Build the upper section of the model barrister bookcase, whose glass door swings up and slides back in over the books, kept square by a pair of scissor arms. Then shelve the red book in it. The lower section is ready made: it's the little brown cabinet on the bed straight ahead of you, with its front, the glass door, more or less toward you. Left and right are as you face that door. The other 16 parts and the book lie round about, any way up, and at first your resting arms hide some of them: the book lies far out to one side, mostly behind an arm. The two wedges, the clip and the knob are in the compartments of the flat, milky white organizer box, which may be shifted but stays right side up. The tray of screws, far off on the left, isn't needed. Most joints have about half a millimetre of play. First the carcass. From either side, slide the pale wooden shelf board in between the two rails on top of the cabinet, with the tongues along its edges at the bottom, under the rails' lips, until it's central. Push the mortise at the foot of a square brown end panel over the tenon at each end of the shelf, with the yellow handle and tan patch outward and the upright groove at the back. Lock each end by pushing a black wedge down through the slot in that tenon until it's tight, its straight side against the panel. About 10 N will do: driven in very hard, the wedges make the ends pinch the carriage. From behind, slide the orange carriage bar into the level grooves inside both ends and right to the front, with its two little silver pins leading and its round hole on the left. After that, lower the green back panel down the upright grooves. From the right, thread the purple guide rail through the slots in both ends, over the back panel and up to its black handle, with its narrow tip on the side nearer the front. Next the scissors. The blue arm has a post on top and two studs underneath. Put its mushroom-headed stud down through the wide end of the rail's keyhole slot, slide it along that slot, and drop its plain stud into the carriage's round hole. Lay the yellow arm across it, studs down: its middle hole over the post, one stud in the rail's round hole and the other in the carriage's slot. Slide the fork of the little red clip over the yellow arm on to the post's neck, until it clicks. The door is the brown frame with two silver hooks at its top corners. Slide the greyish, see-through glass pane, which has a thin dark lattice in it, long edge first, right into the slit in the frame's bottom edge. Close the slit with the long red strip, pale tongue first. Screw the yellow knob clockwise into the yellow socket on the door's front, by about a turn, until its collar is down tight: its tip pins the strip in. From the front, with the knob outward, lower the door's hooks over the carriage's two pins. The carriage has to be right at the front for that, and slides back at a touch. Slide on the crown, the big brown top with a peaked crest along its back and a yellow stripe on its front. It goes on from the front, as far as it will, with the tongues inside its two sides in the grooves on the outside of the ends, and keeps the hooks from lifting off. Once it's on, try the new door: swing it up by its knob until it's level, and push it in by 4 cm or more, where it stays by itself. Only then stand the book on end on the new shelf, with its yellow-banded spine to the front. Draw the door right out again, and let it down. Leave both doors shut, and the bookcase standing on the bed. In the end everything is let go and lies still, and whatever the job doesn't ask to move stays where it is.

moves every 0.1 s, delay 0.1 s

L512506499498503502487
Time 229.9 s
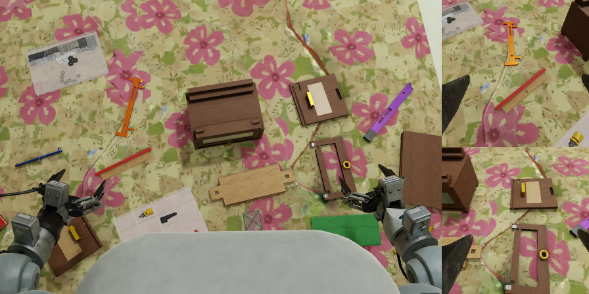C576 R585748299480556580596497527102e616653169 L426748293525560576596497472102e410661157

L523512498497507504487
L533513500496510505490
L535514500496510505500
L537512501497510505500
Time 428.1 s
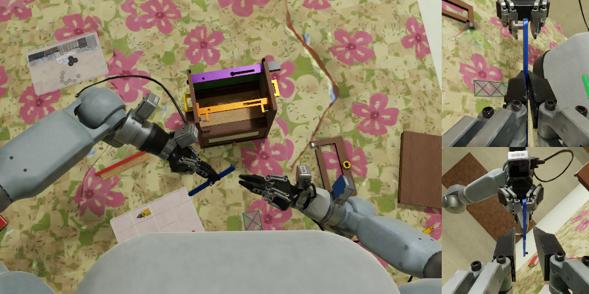C576 R514738291408475530507565576020e615685230 L500738288580543458494436423004e389671255

L501498500
L501498500
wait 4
R492498503
R486496505
R485495507
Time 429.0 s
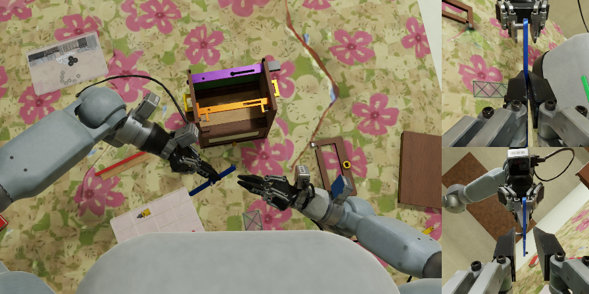C576 R512738291408474530507565576020e615685230 L500737288580543457493436423004e389671255

R489496506
R491498505
R492499504
R492499504
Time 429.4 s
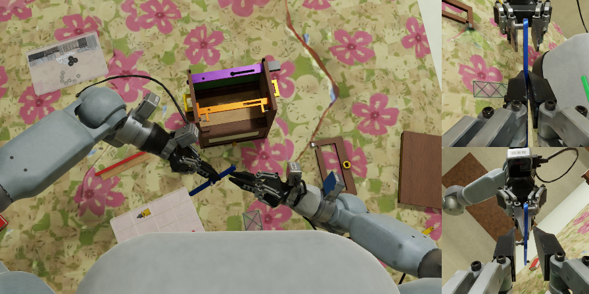C576 R508736293408474530507565576020e614686231 L500737288580543457493436423004e389671255

R493499504
R493498504
R493499504
R495499503
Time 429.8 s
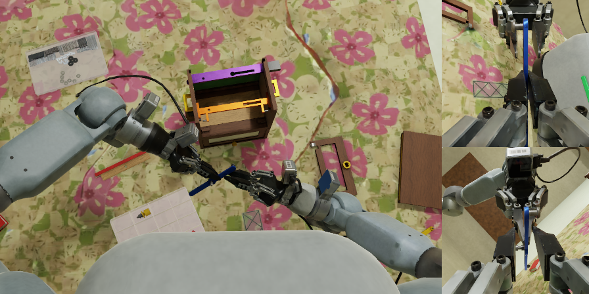C576 R505736293408474530507565576020e613686232 L500737288580543457493436423004e389671255

R498500502
hold
R500501502500500500481
R500501502500500500481
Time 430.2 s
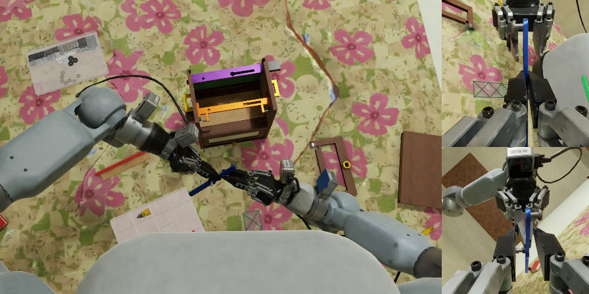C576 R504735293408474530506565576015e613687232 L500737288580543457493436423004e389671255

R500501501500500500489
R500501500
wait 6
L499500500499501500514
L500500500499500500514
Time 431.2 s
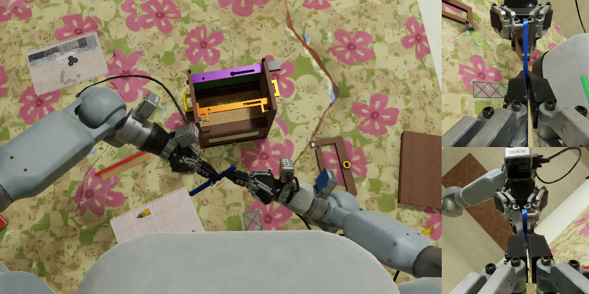C576 R504736294408474530506565576004e613687232 L500737288580543457493436423004e389671255

L500500500500500500511
hold
L500500498
hold
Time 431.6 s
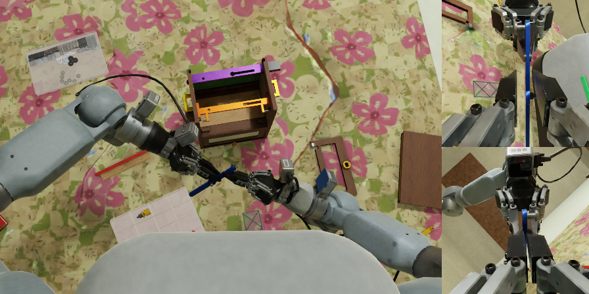C576 R504736294408474530506565576004e613687232 L500737288580543457493436424016e389671255

hold
L494496502
L488494504
L488494507
L491495506
L492495505e495489506
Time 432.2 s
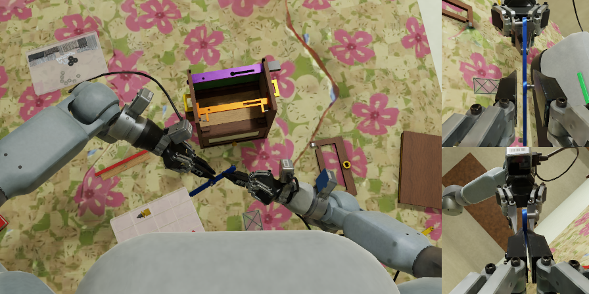C576 R504736294408474530506565576004e613687232 L496735289579542457493436424016e388669256

L492496505e494487507
L492499504
L494498503
L494497503
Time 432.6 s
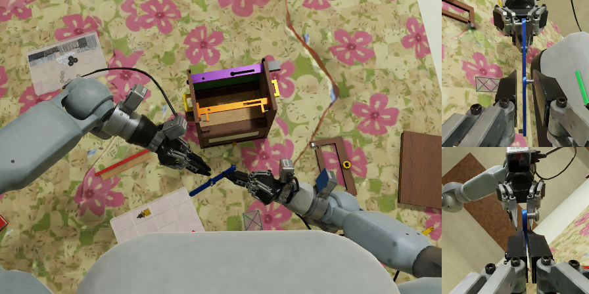C576 R504736294408474530506565576004e613687232 L494733291580542457493436424016e387666257

L493497503
L495498503
L497499502e498492505
Le498493505
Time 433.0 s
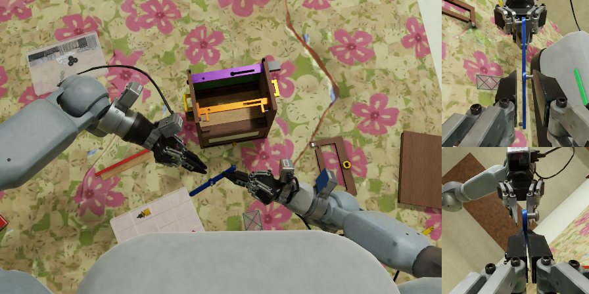C576 R504736294408474530506565576004e613687232 L492732292580542457493436424016e386665257

L498501500
hold
hold
R501501500496500499497 L500500499502497502514
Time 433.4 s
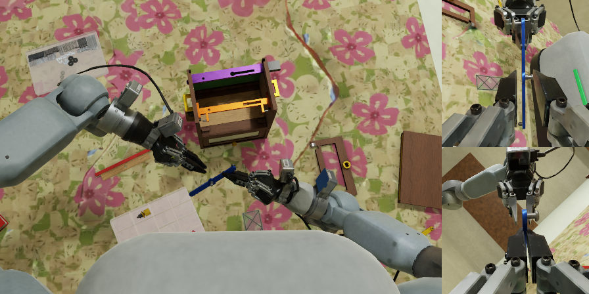C576 R504736294408474530506565576004e613687232 L492732292580542457493436424016e385663258

R501501500493500498497 L500499497505494504514
R500501500489500497497 L501496492508492506510
R499501500485499497497 L502494489510490507500
R499500499484500497497 L504491487511489507500
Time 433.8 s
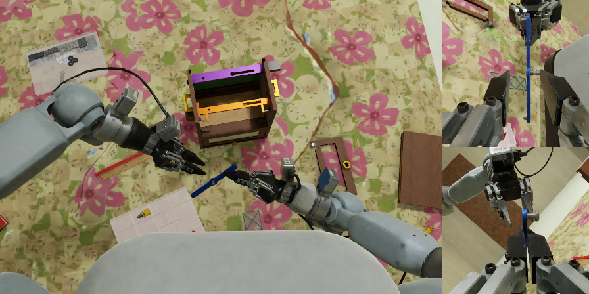C576 R505736295407481532509573567004e617684231 L491733292580553470507443418029e380659251

R499500499484500497497 L504491486511489507500
R498500497483500497497 L505491485511490507500
R499500499484501497497 L505492485510489508500e486479480
R498500498484501497497 L506492485510489507500e489480483
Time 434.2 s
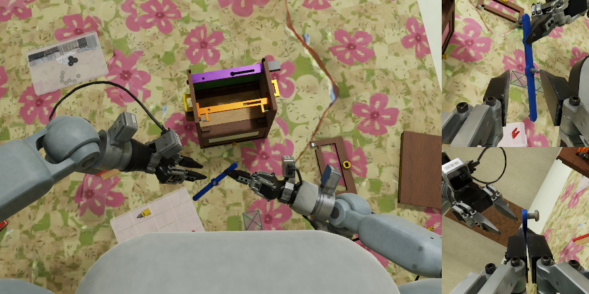C576 R505737295407495536514587548004e622678230 L492732289575566495529460413029e372652239

R498501498484502497497 L505493484510490507500
R498499498490501498497e505494493 L505494486506495504500
R497499497492501499497 L506495486505495503500
R498500501489502498497 L502498493507492505500
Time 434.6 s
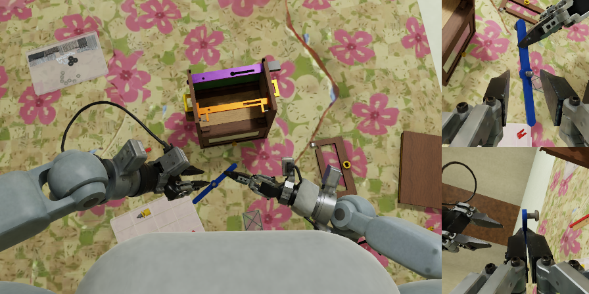C576 R505738295408506538519593531004e626673229 L494730286568572514544475414029e370647234

R498500499489502498497 L505497487506493504500
R498498499488502498497 L506499489508492505500
R497499498485503498497 L507501490509490506500
R498497499491502499497 L509499488504494503500
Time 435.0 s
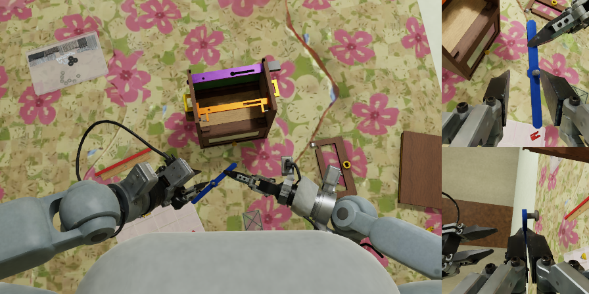C576 R505738295409517539523596513004e628670227 L494731286557575532558491419029e370648232

R497497498 L507499490
L502500497e500498504
L502500498e499497504
hold
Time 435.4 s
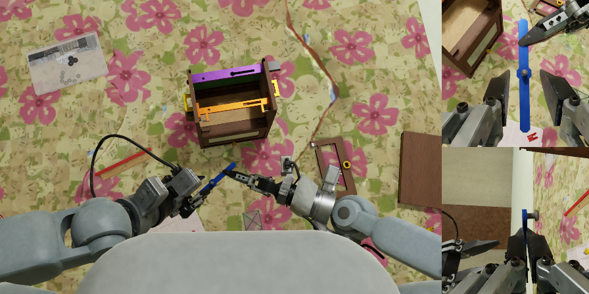C576 R504737295410519539524597508004e629669227 L496731283555576535560493421029e371651232

hold
hold
hold
L505506502
L509511505
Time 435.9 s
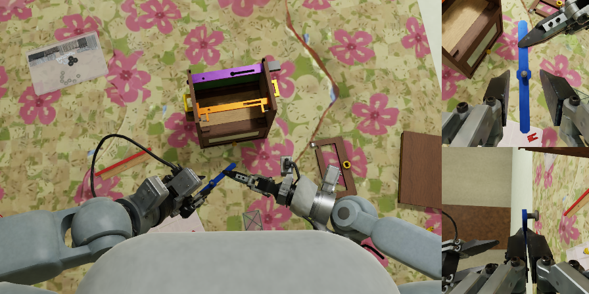C576 R504738295410519539524597508004e629669227 L497731283555576535560493420029e371652233

L508512506
L505510506
L504509505
L504508504
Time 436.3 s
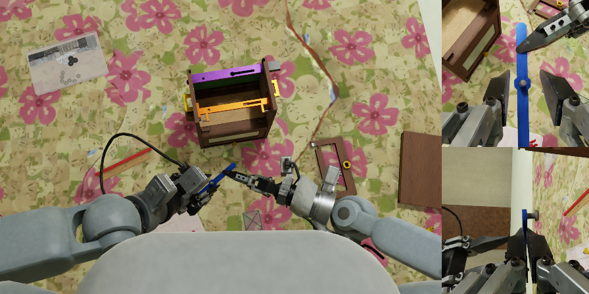C576 R504738295410519539524597508004e629669227 L500735285555575535560493420029e374657235

L504507504e504503510
L503506504e503502511
L503506504
L503506503
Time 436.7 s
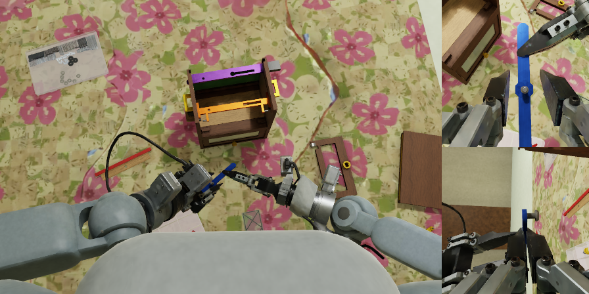C576 R504738295410519539524597508004e629669227 L501737287555576535560493420029e375658238

L503504502
L501502502
Le501499505
L500501500500499500470
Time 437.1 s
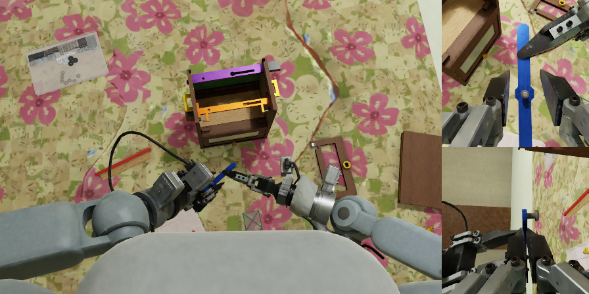C576 R504738295410519539524597508004e629669227 L502738287555576535560493420029e376660239

L500501500500499500470
L500501499500500500481
L500501500500500500489
L501501500500500500489
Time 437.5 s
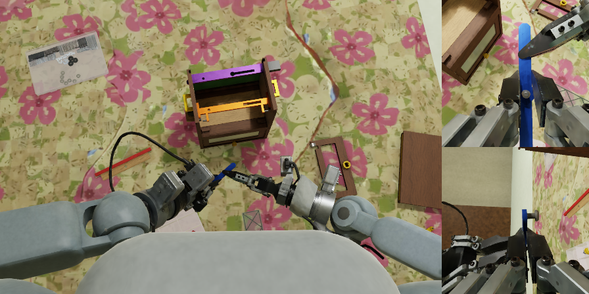C576 R504738295410519539524597508004e629669227 L502739288555576536561493421012e376659239

L501501500500500500489
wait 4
R500500500500500500514
R500500500500500500514
R500500499500500500512
hold
hold
